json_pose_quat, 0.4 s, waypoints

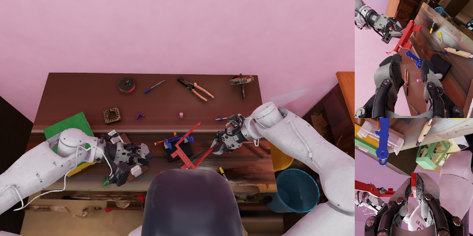R 393 -139 219, -13 68 -72, -67 -60 -44, 6. L 328 102 301, -4 -93 -37, -48 35 -81, 30. Camera 78 14 1111, 45 -2 -90, -1 -100 1
{"right": {"position": [0.393, -0.139, 0.219], "rotation": [0.320, -0.874, 0.314, 0.189], "gripper": 0.006}, "left": {"position": [0.328, 0.102, 0.301], "rotation": [0.155, 0.193, -0.806, 0.537], "gripper": 0.030}}

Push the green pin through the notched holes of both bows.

{"right": {"position": [0.410, -0.117, 0.242], "rotation": [0.255, -0.949, 0.182, 0.028], "gripper": 0.000}, "left": {"position": [0.315, 0.162, 0.242], "rotation": [0.136, 0.403, -0.751, 0.506], "gripper": 0.031}}
